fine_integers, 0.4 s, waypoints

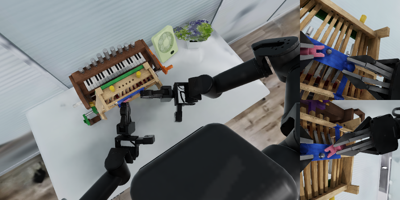R 386 -77 166, 50 87 3, -8 2 100, 19. L 386 19 157, 81 -45 37, 16 -43 -89, 12. Camera 163 28 848, 26 -16 -95, -52 -85 0
38619,-7652,16632,4300,18908,19012,1924,38625,1943,15718,-9392,11583,-20321,1199

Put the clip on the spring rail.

38939,-7659,16808,4296,18835,18993,0,39031,1070,16110,-9383,11590,-20312,0
